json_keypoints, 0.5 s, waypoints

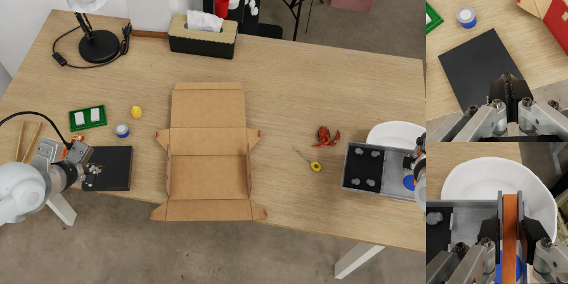R 666 -485 207, 63 -26 -73, -14 -97 22, 20. L 541 306 151, 53 -16 -83, -26 -96 2, 0. Camera 170 -43 1049, 48 7 -88, 15 -99 0
{"right": {"points": [590.3, -453.8, 294.8, 669.2, -465.3, 202.9, 663.7, -504.0, 211.6]}, "left": {"points": [477.3, 325.7, 250.6, 538.8, 296.7, 151.2, 544.1, 316.0, 150.9]}}

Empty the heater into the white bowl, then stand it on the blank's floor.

{"right": {"points": [633.0, -507.3, 314.6, 718.3, -537.8, 235.2, 716.2, -556.3, 242.6]}, "left": {"points": [477.9, 325.6, 251.3, 539.0, 296.6, 151.6, 544.2, 315.9, 151.2]}}
